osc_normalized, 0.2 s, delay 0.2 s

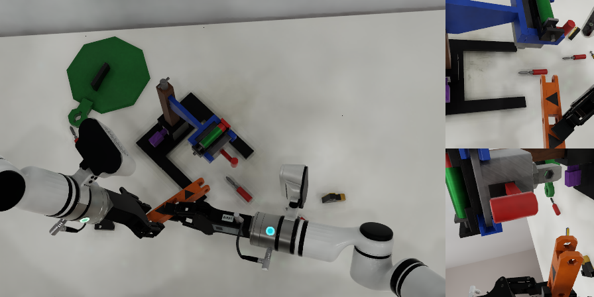R 287 64 119, 30 94 -18, -24 -11 -97, 18. L 280 103 129, -4 -39 -92, -83 -50 25, 36. Camera 111 -3 1038, 29 -3 -96, -9 -100 0

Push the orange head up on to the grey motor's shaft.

[0.000, 0.000, 0.000, 0.000, 0.000, 0.000, 1.00, 0.005, -0.009, -0.005, -0.013, 0.007, -0.002, 1.00]
